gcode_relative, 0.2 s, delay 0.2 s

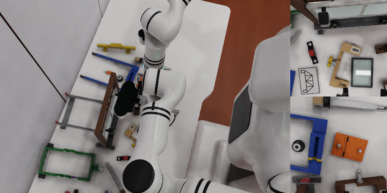R 310 -79 69, -2 19 -98, -99 -11 0, 59. L 266 13 79, 0 0 -100, 0 -100 0, 62. Camera 227 260 949, 11 -36 -93, -96 -29 0

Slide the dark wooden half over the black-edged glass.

T1 G91 G1 X0.6 Y-1.9 Z0.4 A0.3 B0.0 C2.6 S59.6
T2 G91 G1 X-0.6 Y-2.2 Z-4.9
